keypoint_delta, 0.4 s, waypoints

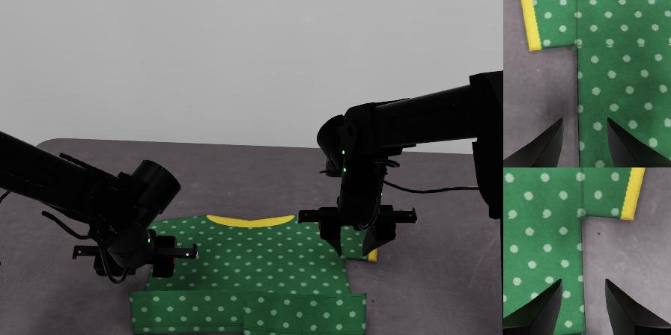R 158 497 675, 3 97 25, 100 -2 -5, 34. L -163 512 645, 1 83 55, 100 1 -3, 34. Camera 564, 0 46 89, 100 0 0

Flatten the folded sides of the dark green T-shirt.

R497515528496494520505494520 L500498502505498503496498503
